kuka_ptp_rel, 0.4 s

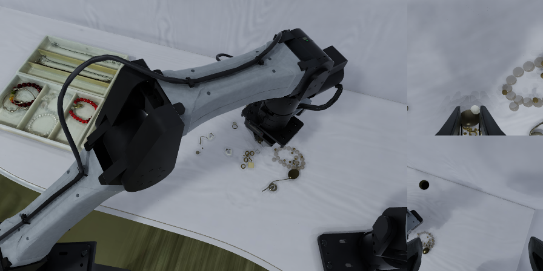R joints -13 78 99 -85 -5 -12, 276 -358 306, 46 -2 -89, 0 -100 2, 98. L joints -62 149 139 -80 0 -16, 232 -129 27, 0 0 -100, -73 -69 0, 18. Camera -34 27 567, 46 -5 -89, -4 -100 3

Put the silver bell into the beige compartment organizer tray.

L: PTP_REL {A1 4.36, A2 -14.10, A3 -15.90, A4 0.05, A5 0.08, A6 -2.18}
L: GRIP(13.6)
